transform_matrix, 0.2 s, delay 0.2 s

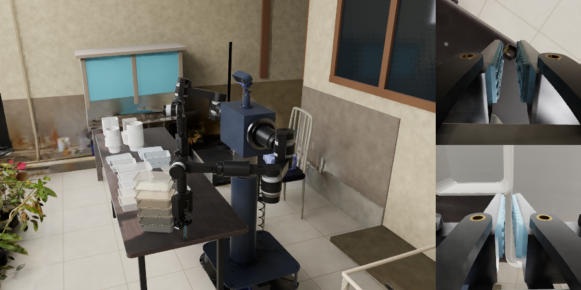R 372 -146 126, 0 0 -100, 7 -100 0, 6. L 532 364 38, 1 0 -100, 86 51 1, 12. Base. Camera 948 1791 1009, -36 -87 -34, -93 38 0
right matrix: 0.997 0.073 -0.001 0.372 0.073 -0.997 0.003 -0.146 -0.001 -0.003 -1.000 0.126; gripper: 0.006
left matrix: -0.510 0.860 0.008 0.532 0.860 0.510 0.004 0.364 -0.001 0.008 -1.000 0.038; gripper: 0.012
base: 0.000 0.000 0.000

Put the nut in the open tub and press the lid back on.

right gripper: 0.000
left matrix: -0.472 0.881 0.017 0.500 0.880 0.473 -0.046 0.321 -0.048 -0.006 -0.999 0.052; gripper: 0.000
